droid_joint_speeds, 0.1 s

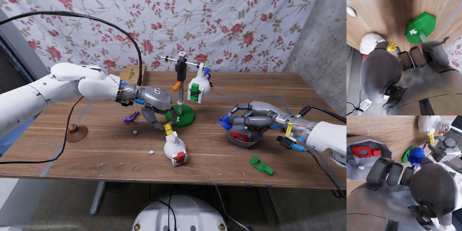R joints -82 -51 5 -123 19 -12 15, 461 -159 152, 6 89 -45, -91 24 35, 11, tips -36 -151 232, -36 -170 232, -13 -138 139, 5 -143 129, 24 -148 124. L joints 13 44 51 -75 43 -58 -12, 482 57 91, -11 -15 -98, 57 -82 7, 23, tips -55 152 224, -54 184 224, -25 148 130, -6 152 122, 12 163 111. Camera 111 24 538, 69 1 -73, 0 -100 -1

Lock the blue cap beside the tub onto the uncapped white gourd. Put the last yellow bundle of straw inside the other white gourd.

[0.00, 0.00, 0.00, 0.00, 0.00, 0.00, 0.00, 1.00, 0.000, 0.000, 0.000, 0.000, 0.000, 0.000, 0.000, 0.000, 0.000, 0.000, 0.000, 0.000, 0.000, 0.000, 0.000, 0.07, 0.04, -0.02, -0.10, 0.01, 0.06, 0.00, 1.00, 0.000, 0.000, 0.000, 0.000, 0.000, 0.000, 0.000, 0.000, 0.000, 0.000, 0.000, 0.000, 0.000, 0.000, 0.000]
